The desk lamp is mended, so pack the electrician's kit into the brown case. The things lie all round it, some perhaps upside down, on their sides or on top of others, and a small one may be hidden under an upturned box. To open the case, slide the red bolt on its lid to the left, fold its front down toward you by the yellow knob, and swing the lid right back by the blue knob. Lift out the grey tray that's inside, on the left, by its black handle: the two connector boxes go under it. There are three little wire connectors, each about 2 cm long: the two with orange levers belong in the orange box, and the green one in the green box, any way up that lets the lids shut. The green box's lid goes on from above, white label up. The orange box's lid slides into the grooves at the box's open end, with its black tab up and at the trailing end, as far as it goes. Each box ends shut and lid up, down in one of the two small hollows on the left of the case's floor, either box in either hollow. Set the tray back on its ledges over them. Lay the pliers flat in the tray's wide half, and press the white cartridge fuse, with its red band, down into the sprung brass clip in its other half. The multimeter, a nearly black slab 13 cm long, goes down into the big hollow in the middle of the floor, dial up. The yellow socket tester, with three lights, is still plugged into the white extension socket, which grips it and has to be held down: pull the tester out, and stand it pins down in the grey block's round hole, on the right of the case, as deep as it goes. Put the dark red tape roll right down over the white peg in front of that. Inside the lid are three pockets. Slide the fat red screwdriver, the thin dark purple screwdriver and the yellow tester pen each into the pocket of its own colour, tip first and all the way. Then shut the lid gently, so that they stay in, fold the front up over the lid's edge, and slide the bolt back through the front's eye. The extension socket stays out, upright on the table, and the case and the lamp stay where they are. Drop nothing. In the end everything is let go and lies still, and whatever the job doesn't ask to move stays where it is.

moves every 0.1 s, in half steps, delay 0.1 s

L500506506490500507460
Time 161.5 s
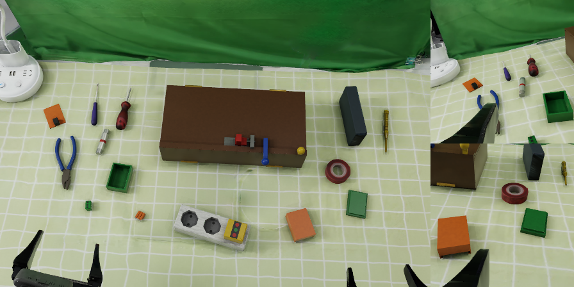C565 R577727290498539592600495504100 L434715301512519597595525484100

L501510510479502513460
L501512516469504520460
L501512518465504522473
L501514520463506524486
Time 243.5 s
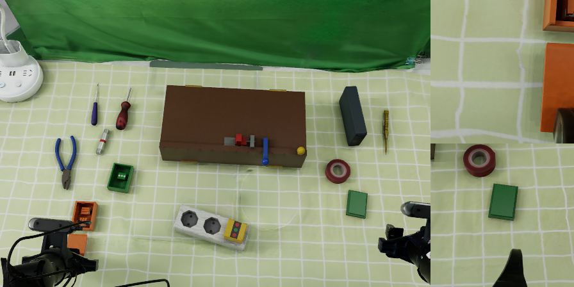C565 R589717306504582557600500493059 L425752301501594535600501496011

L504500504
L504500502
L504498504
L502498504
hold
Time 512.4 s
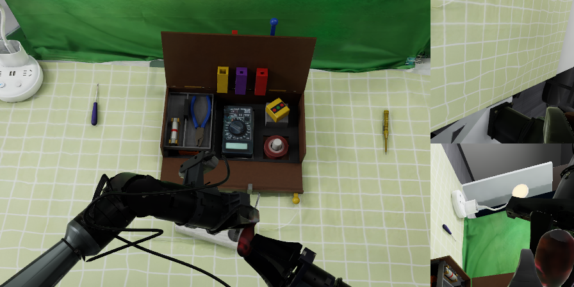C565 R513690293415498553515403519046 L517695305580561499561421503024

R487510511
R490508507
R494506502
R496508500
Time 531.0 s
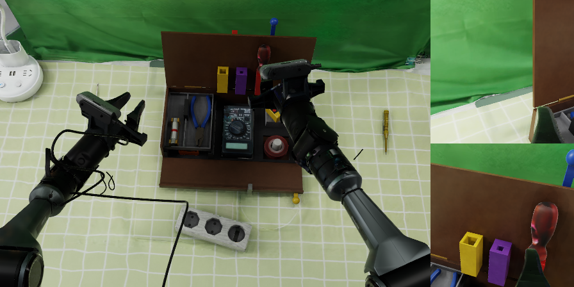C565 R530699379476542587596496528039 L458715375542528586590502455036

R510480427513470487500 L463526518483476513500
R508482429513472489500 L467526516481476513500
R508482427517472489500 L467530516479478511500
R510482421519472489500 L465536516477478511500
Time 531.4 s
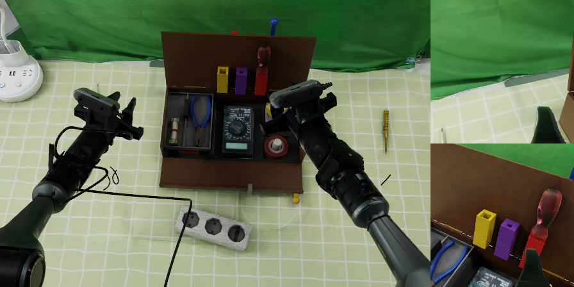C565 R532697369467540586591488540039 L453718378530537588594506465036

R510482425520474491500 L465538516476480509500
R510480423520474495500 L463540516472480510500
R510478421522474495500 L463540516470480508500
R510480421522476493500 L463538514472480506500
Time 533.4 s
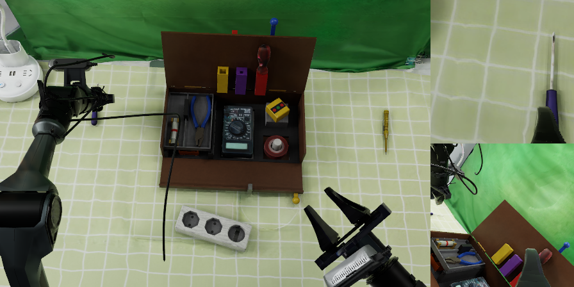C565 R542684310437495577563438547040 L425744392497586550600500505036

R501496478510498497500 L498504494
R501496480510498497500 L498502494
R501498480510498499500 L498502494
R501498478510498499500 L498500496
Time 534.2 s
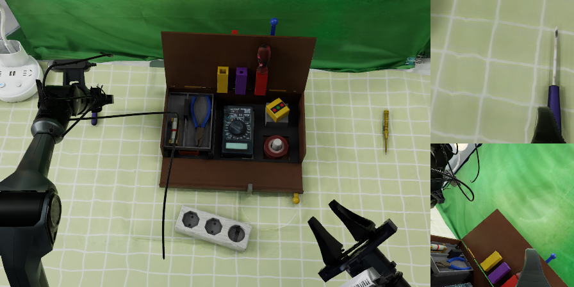C565 R542682305437489577561431540040 L425744391497587549600500506036

hold
hold
hold
hold
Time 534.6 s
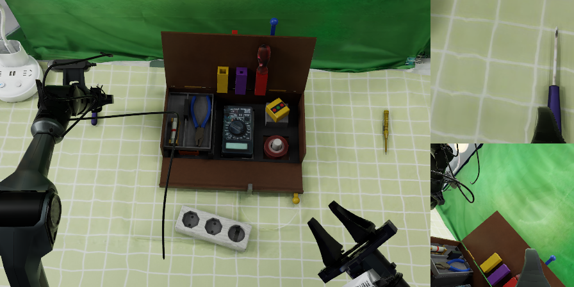C565 R542682304437488576561431540040 L425744391497587549600500506036

hold
hold
hold
L500518506
L499534512500502500500
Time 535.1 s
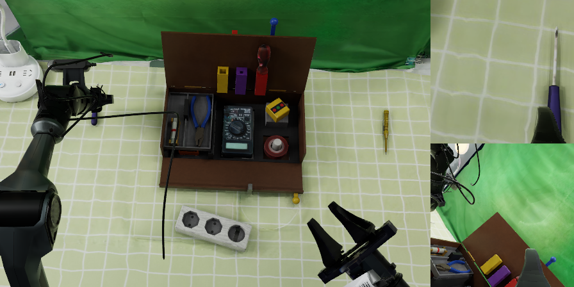C565 R542682304436488576561431540040 L425744391497587549600500506036

L499544516
L499544520
L499530520
L499522518
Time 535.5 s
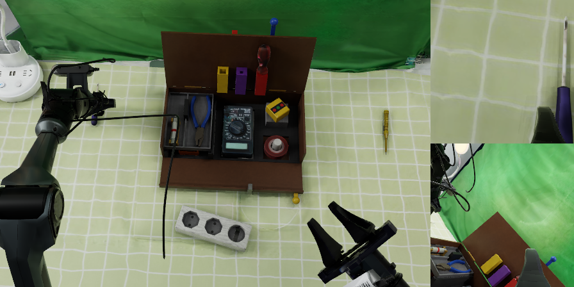C565 R542682304436488576561431540040 L425752392498588547600500505036

L499516516
L499514516506502502500
L501510514
L501510512
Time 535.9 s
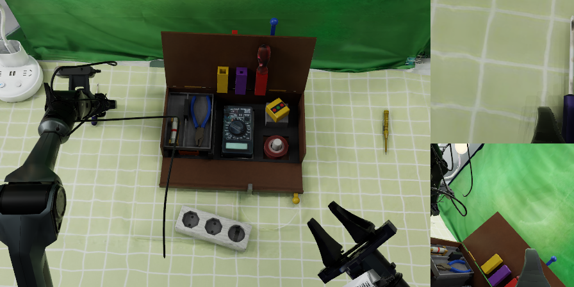C565 R542682304436488576561432540040 L425755394498588548600500505036

L501510512
L501512514
L501514514
L501508510
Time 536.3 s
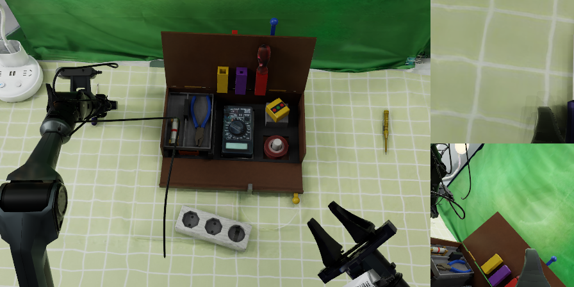C565 R542682304436488576561432540040 L425757395498588548600500504036

L500502508
L500498508
L500498508
L500498508504500500464
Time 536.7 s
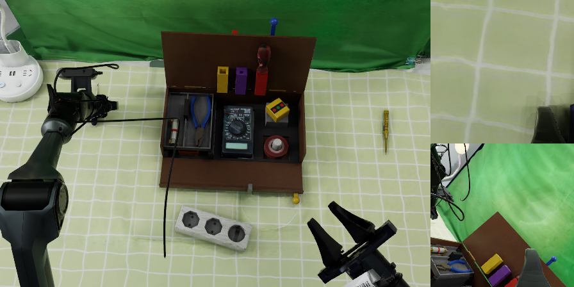C565 R542682304436488576561432540040 L425758395498588548600500504036

L500498506502500500464
L500498504502500500480
L500498502502500500491
L500500502500500500491
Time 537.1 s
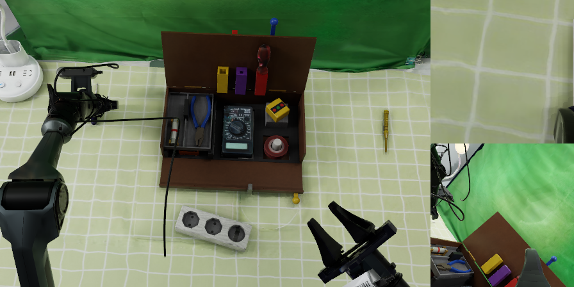C565 R542682304436488576561432540040 L425758396498587549600500504010

L500500500500500500491
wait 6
L500474498
L500448498
L515430483498500496491
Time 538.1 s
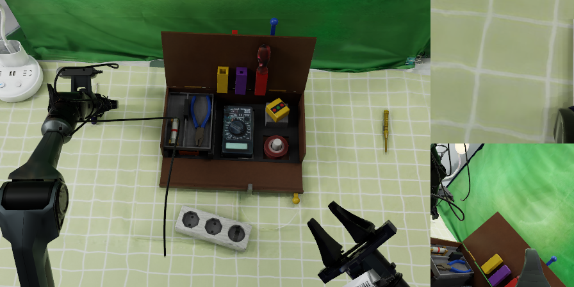C565 R542682304436488576561432540040 L425757396498587549600500504010

L530420468495498490491
L534438468493498488491
L546456455489498485491
L557470443485498481491
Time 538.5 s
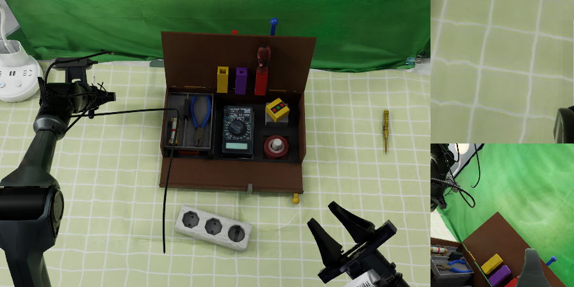C565 R542682304436488576561432540040 L427746393500588548600496506010

L566470434485496479491
L553478447487496483491
L553476447487496483491
L557474441485496481491
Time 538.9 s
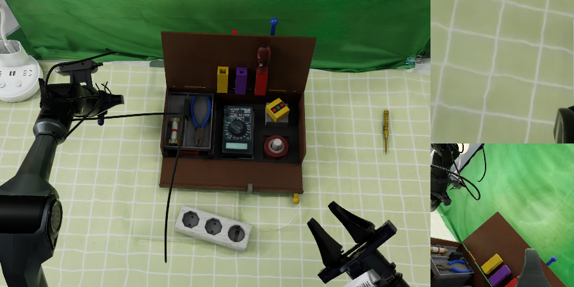C565 R542682304436488576561432540040 L434740385508590543599488508010

L564470432483494479491
L553476447487496483491
L553476445487496483491
L555474439485496481491
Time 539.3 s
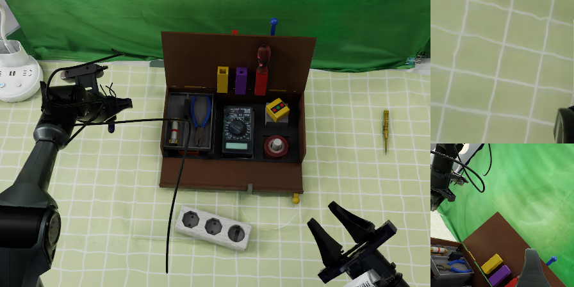C565 R542682304436488576561432540040 L443735377516591537597478512010

L562470430483494479491
L551476445485496483491
L553476445485496483491
L555474439485496481491
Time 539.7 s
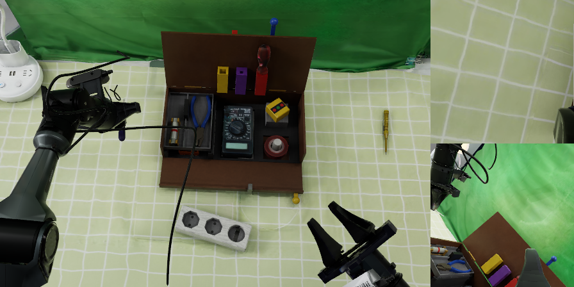C565 R542682304436488576561432540040 L450730370523592533594471516010

L562470428483496479491
L551478443485496483491
L551476443485496483491
L555474439485496481491
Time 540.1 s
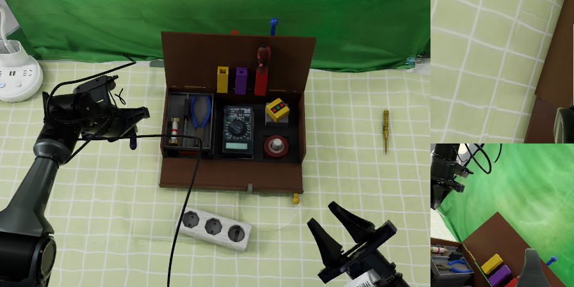C565 R542682304436488576561432540040 L457725362531591528591463520010

L562470428483496479491
L551476443485498483491
L551476443485496483491
L555474437483496483491
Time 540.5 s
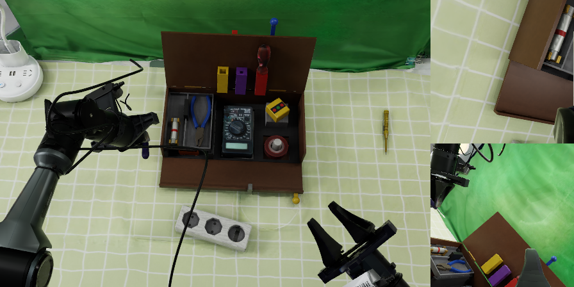C565 R542682304436488576561432540040 L465720354538589524586456525010

L562468428483496479491
L549476441485498483491
L549476441485498483491
L553474437483496483491
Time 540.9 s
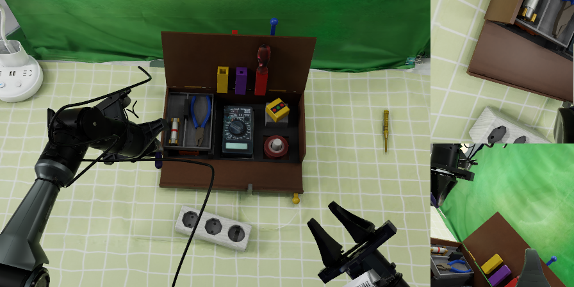C565 R542682304436488576561432540040 L473715345547586520581449530010

L560468429481496479491
L549474441485498483491
L549474441485498483491
L553472437483498483491
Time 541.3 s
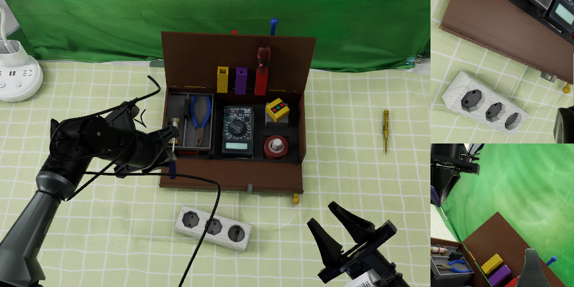C565 R542682304436488576561432540040 L481710338554583517575444535010

L558468429481496481491
L547476441483498485491
R492500492500496500493 L547476439485498483491
R481500483500490500493 L551474437483498483491
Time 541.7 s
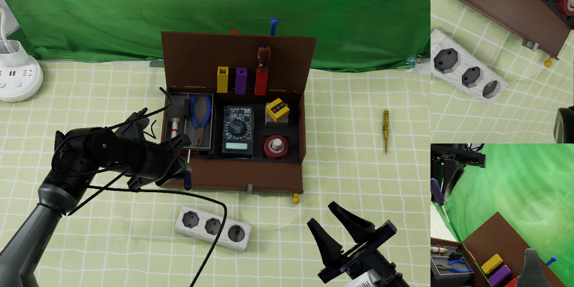C565 R542682304436488576561432540037 L489705329561578512568440541010

R473500477500486500500 L558466431483496479491
R477498477500488500500 L545472447487496483491
R468496470502484500500 L545472447487496483491
R460494462502478500500 L549470443487496483491
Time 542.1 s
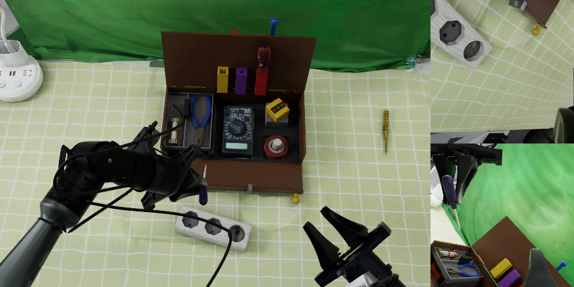C565 R539683302432489572558432545033 L497700320568573509562437547010

R454494457502474500500 L557466437485496479491
R464494466502480500500 L545474449487496483491
R466492466504482500500 L541474454487496485491
R466492466504482502500 L540476456487496487491
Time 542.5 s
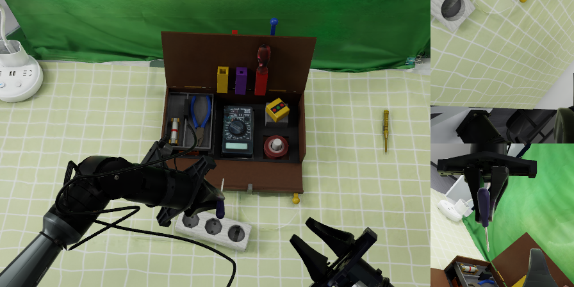C565 R533683297424490565553433552033 L504696313574567506555434551010

R468492468504482502500 L538476456487496487491
R474494473504486500500 L534480460489496487491
R481492481504490500500 L526484468491496490491
R483492485504492502500 L523488473494498492491
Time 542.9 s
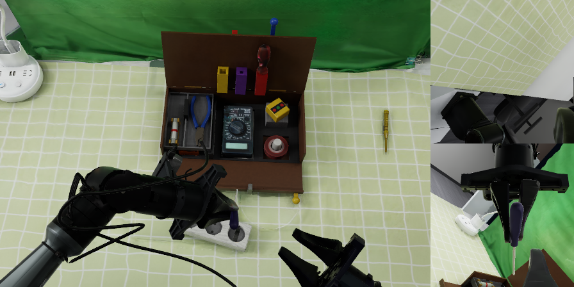C565 R528683292418490557548433557033 L509692307578563505550433556010

R487492487504494502500 L519490475494498492491
R489494491502496502500 L515492477494498492491
R492496492500496500500 L515492479494500494491
R492498494 L515492479494500494491
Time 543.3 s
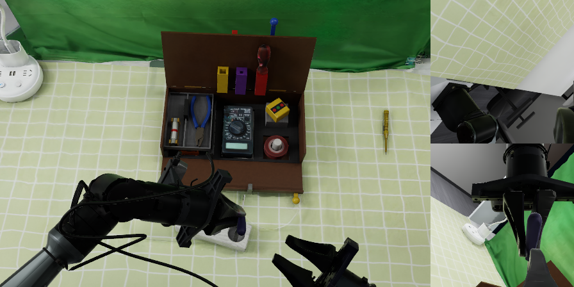C565 R525683290415489552545432558033 L512690304580560505547433558010

R492496494502496500500 L515492479494500494491
R492496494 L513490481496498494491
R494494496 L509494485
R496494498 L505496490
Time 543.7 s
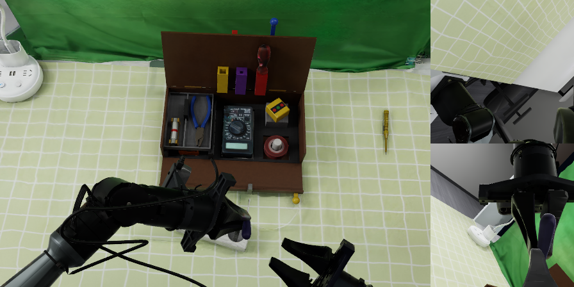C565 R524683289414489550543432559033 L514689303581558504545433559010

R500494502 L504500492
R502496504 L504502492
R502496504 L504502492
R500496502 L504502492
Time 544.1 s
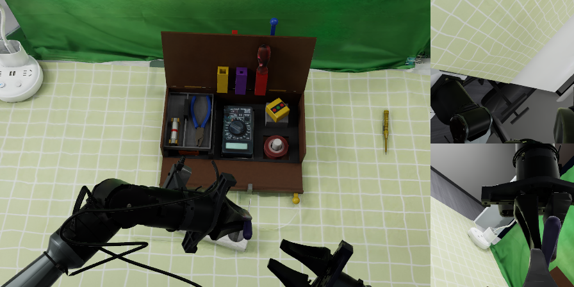C565 R523683288414489550543432559033 L514689303581558505544433559010

R500496502 L502500492
R500496502 L502500494
hold
hold
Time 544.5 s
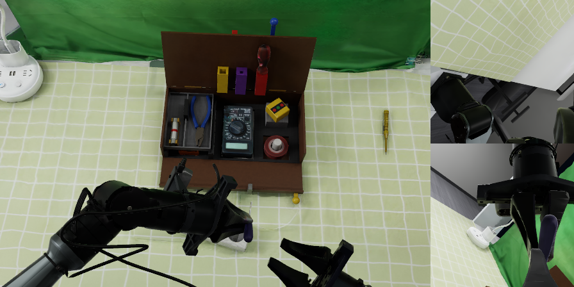C565 R523683289415489551544432559033 L515689301582558504544433560010

hold
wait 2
R483496511500498502500
R469496518498498504500
R469498522
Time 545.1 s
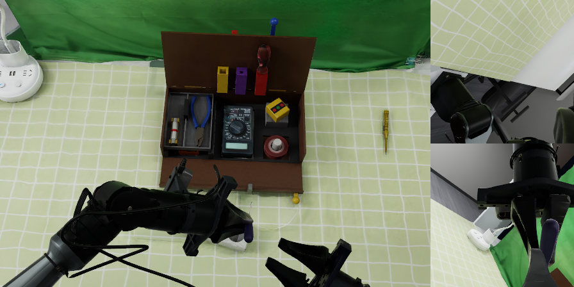C565 R522682289414488549543432559033 L515689301582558504544433560010

R473498524
R475498519
R477500519
R483500513498500502500
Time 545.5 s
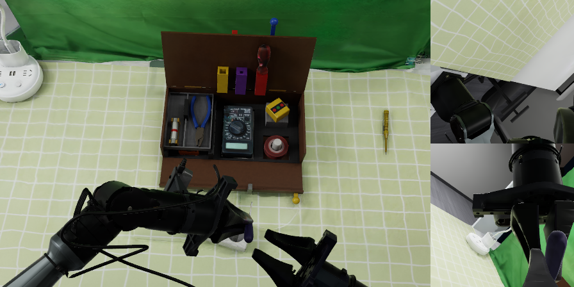C565 R516681292414488550544433559033 L515689301582558504544433560010

R485500511
R484500509
R484498509
R485498511
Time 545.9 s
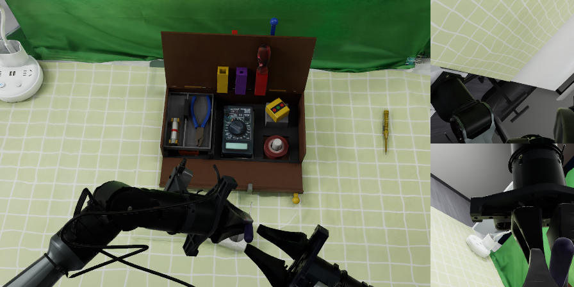C565 R514681294414487550545434560033 L515689301582558504544433560010

R486500509
R492502504
R496502502
hold
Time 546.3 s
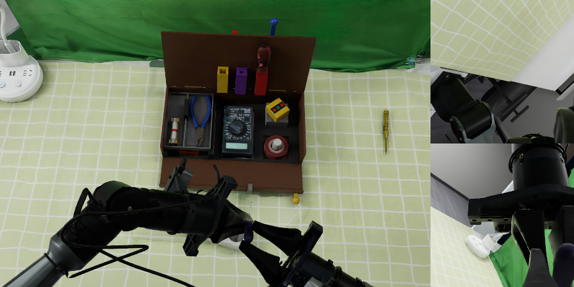C565 R512682295414488550545434560033 L515689301582558504544433560010

hold
R498502500500500500472
R500502500500500500472
R500500500500500500486
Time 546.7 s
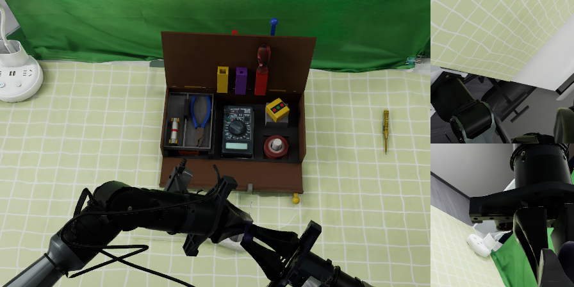C565 R512682295414488550545434561016 L515689301582558504544433560010

R500502500500500498492
R500502500500500498492
R500502500500500498492
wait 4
L500498502500500500514
L500498500500500500514
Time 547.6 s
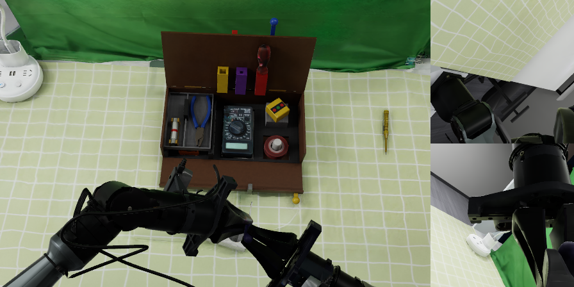C565 R512682296414488550545434561014 L515689301582558504544433560011

L500500500500500500510
R500494498
R500494498
R500494498
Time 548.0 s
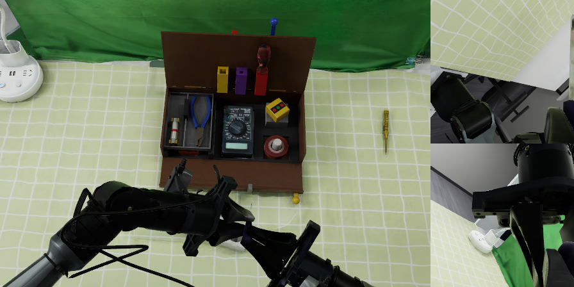C565 R512683296414490550543433561014 L515689301582558504544433560022

R502494500
R502494500 L482488501
R500494500 L464476500
R500494498 L452468497
R500496498 L450466497
L466476496
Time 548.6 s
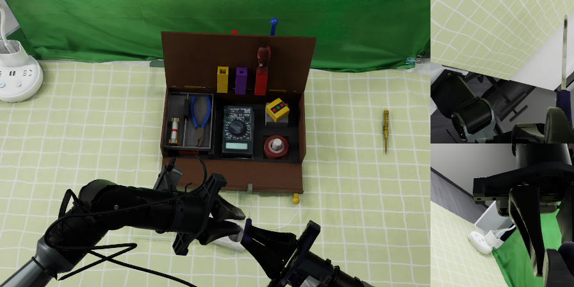C565 R512682296414489550544434561014 L510685301582557504544433560022

L482488497
L492494498
L496496500
L496496500
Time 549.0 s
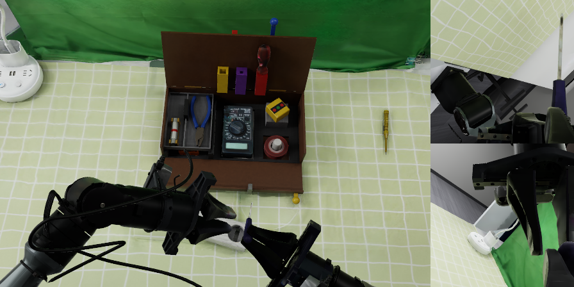C565 R512682296414489550544434561014 L507683301582557504544433560022

L496498500
hold
hold
hold
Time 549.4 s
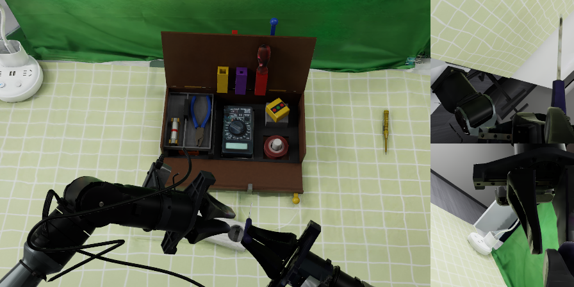C565 R512682296414489550544434561014 L507683301582557504544433560022

hold
L493504512512496503500
L485510525525492509500
L476516541537486512500
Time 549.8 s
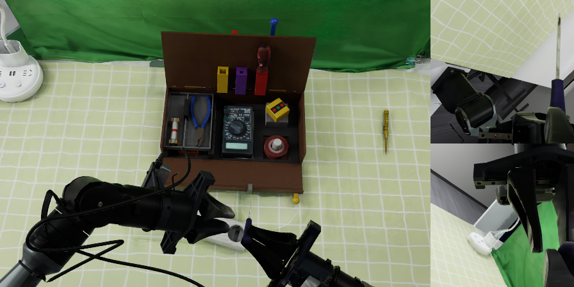C565 R512682295414489550544434561014 L506683302582557505544432558022

L471526552543484516500
L471530554545484518500
L471528556547486519500
L471526556549488519500
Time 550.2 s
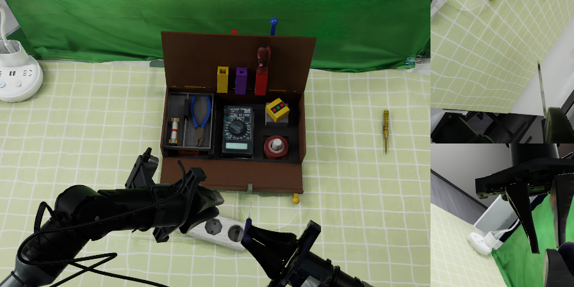C565 R512682295414489550544434561014 L502685309576560525545423546022

L469526556549490519500
L469524556549490519500
L471524556549492521500
L471522556549494523500
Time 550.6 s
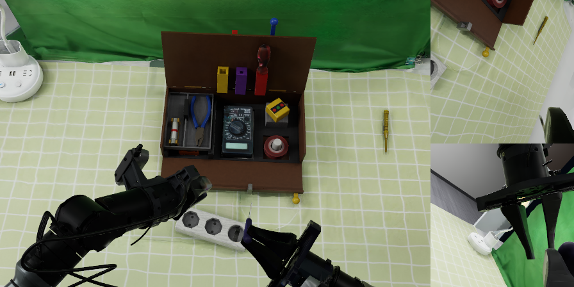C565 R512682295414489550544434561014 L496689318568558544551419529022

L469520554549496523500
L471518552549498523500
L473518552549500525500
L473518552549502525500
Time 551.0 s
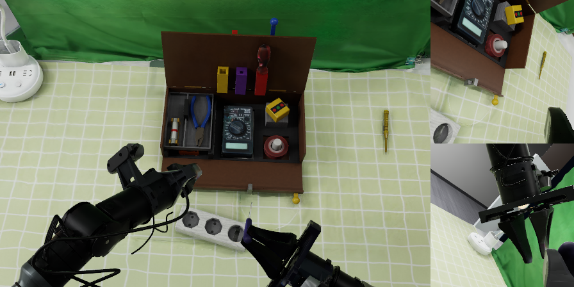C565 R512682295414489550544434561014 L492692326560553560560421510022

L471518554550502527500
R501502526494506498490 L469520556548504527500
R501504550486512497490 L469524558546504530500
R500508574476516493490 L471526556542506530500
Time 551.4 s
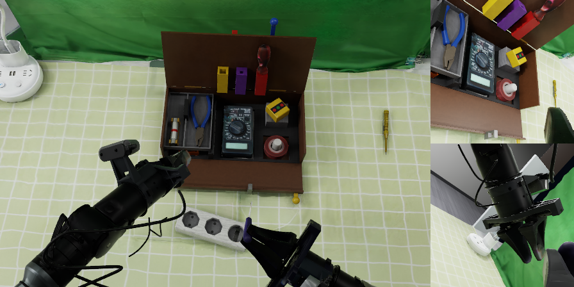C565 R512681296414488551545434560014 L486694335554544572571430490022

R503518592467522492490 L475524551538506528500
R505522582469520492490 L482520541531506524500
R505524582471520492490 L482520539529506524500
R505522588470520494490 L480522541529506524500
